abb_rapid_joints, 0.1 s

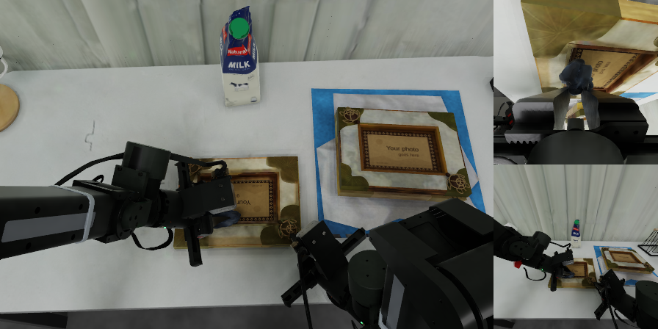R joints 22 139 26 85 -15 -9, 338 -71 30, 68 57 -46, -65 76 -1, 0. L joints -15 123 58 1 32 57, 373 55 52, 20 -65 -73, 97 21 8, 14. Camera 152 -5 702, 44 3 -90, 3 -100 -2
T_ROB_R: MoveAbsJ [21.9,138.8,25.9,84.8,-15.5,-8.9], vmax, fine, tool0;
T_ROB_R: g_MoveTo 0.0;
T_ROB_L: MoveAbsJ [-15.2,123.2,58.0,1.5,32.4,57.4], vmax, fine, tool0;
T_ROB_L: g_MoveTo 13.5;

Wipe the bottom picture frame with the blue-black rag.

T_ROB_R: MoveAbsJ [22.0,138.7,25.7,80.9,-14.2,-8.9], vmax, fine, tool0;
T_ROB_L: MoveAbsJ [-21.6,126.4,60.0,2.1,28.4,51.1], vmax, fine, tool0;
T_ROB_L: g_MoveTo 0.0;
